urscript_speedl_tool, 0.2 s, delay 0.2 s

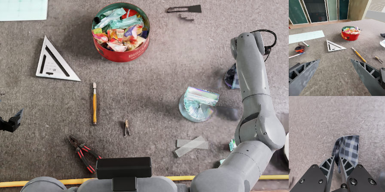R 402 1270 637, 29 92 24, 17 20 -96, 9. L -445 1158 406, 29 58 76, 94 0 -35, 83. Camera 1376, 0 93 36, 100 0 0

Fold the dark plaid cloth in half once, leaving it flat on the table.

speedl(in_tool([-0.010, -0.008, 0.024, 0.05, 0.01, 0.01]), a=5) # right
rq_move(255) # right
speedl(in_tool([0.000, 0.000, 0.000, 0.00, 0.00, 0.00]), a=5) # left
rq_move(0) # left
